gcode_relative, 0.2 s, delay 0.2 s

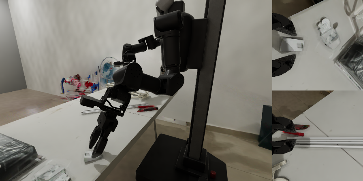R 280 114 139, -29 28 -91, 66 -64 -41, 18. L 157 673 27, 29 41 -87, 81 -59 0, 56. Camera -223 1008 421, 45 -85 -28, -88 -47 0

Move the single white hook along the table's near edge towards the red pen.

T2 G91 G1 X0.0 Y-0.1 Z-3.1 A0.0 B0.0 C0.0 S55.1
